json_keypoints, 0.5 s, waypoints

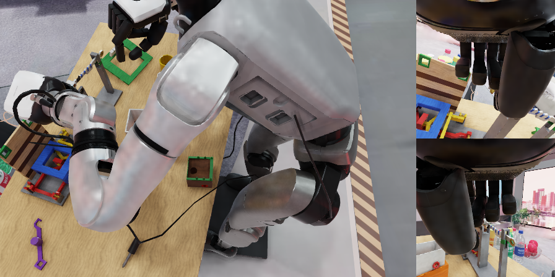R 226 -126 342, 26 47 -84, 45 71 54, 22, tips 6 98 210, -10 164 199, -14 79 131, -32 79 122, -51 87 115. L 346 5 329, -4 -74 -67, -96 22 -19, 6, tips -58 -109 196, -69 -153 184, -50 -79 119, -66 -78 108, -83 -83 96. Camera -54 359 879, 8 -48 -87, -99 -17 0
{"right": {"points": [194.7, -182.9, 443.1, 216.7, -141.0, 330.8, 235.5, -111.3, 353.4], "thumb": [5.5, 98.4, 210.3], "index": [-9.7, 164.0, 199.1], "middle": [-14.3, 78.7, 131.0], "ring": [-31.7, 79.4, 121.8], "little": [-51.4, 87.1, 115.2]}, "left": {"points": [350.0, 93.8, 409.7, 333.3, 7.6, 326.9, 357.8, 2.1, 331.6], "thumb": [-58.3, -109.1, 196.4], "index": [-68.5, -153.2, 184.1], "middle": [-49.7, -79.2, 119.1], "ring": [-65.6, -78.5, 108.0], "little": [-83.3, -83.3, 95.8]}}

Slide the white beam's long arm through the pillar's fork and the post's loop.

{"right": {"points": [194.8, -182.8, 443.1, 215.1, -143.4, 328.9, 237.3, -108.6, 355.4], "thumb": [5.5, 99.1, 210.4], "index": [-9.7, 163.3, 199.1]}, "left": {"points": [348.0, 90.6, 409.5, 334.0, 3.3, 327.7, 353.2, -1.1, 331.6], "thumb": [-58.3, -109.0, 196.4], "index": [-68.5, -153.1, 184.0], "middle": [-49.7, -79.2, 119.0]}}
